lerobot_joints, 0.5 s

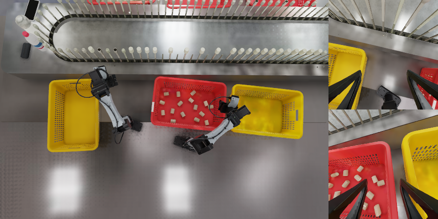R joints -35 90 78 -51 -36 -34, 357 -365 212, 63 27 -72, 20 -96 -18, 69. L joints 45 77 99 -84 6 10, 207 418 321, 41 26 -87, 55 -84 1, 98. Camera -1 -17 1532, 13 2 -99, 33 -94 2
{"right_j1.pos": -35.1, "right_j2.pos": 90.1, "right_j3.pos": 78.2, "right_j4.pos": -51.4, "right_j5.pos": -35.8, "right_j6.pos": -34.2, "right_grip.pos": 70, "left_j1.pos": 45.1, "left_j2.pos": 76.5, "left_j3.pos": 98.9, "left_j4.pos": -84.0, "left_j5.pos": 5.9, "left_j6.pos": 10.3, "left_grip.pos": 100}

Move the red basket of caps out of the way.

{"right_j1.pos": -36.3, "right_j2.pos": 91.1, "right_j3.pos": 77.1, "right_j4.pos": -49.1, "right_j5.pos": -39.3, "right_j6.pos": -35.9, "right_grip.pos": 69, "left_j1.pos": 48.0, "left_j2.pos": 76.5, "left_j3.pos": 98.9, "left_j4.pos": -84.0, "left_j5.pos": 6.1, "left_j6.pos": 10.6, "left_grip.pos": 100}
